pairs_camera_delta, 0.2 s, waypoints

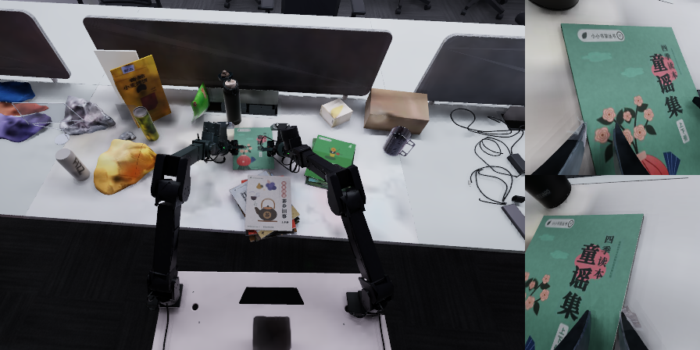R 38 -114 1217, -43 -16 89, 90 -7 42, 27. L -115 -113 1215, 43 -11 90, 90 2 -43, 26. Camera 978, 1 -54 -84

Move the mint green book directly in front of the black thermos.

R: position x=-26 y=+16 z=-3 rotation rx=-1.3 ry=-4.6 rz=-2.3 | L: position x=+26 y=+13 z=-5 rotation rx=-2.1 ry=+4.4 rz=+1.9
